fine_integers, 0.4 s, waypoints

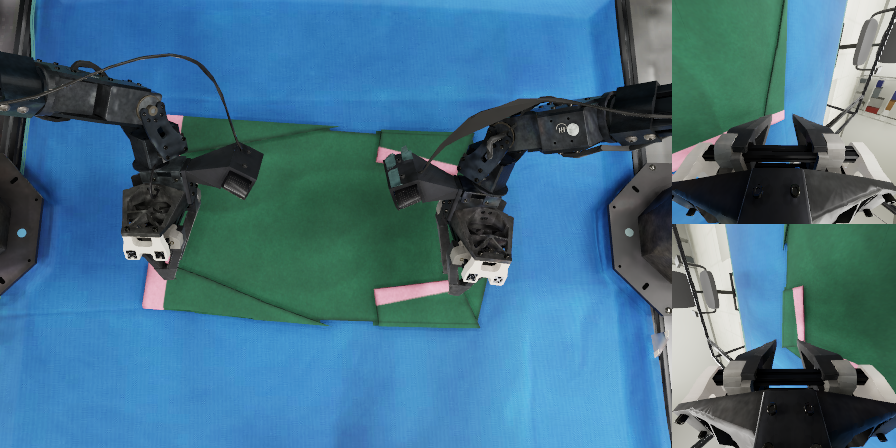R -58 -154 62, -62 17 -76, 78 3 -63, 33. L -40 190 64, -66 -5 -75, -75 5 66, 34. Camera -156 13 792, 22 -3 -98, 1 -100 3
-5773,-15380,6242,-17880,-17428,4683,3327,-4039,18984,6410,17469,-18045,-6084,3376

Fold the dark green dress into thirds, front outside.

-3502,-16530,7494,-13917,-22435,2829,3382,-341,19827,8095,22733,-15493,-5844,3446
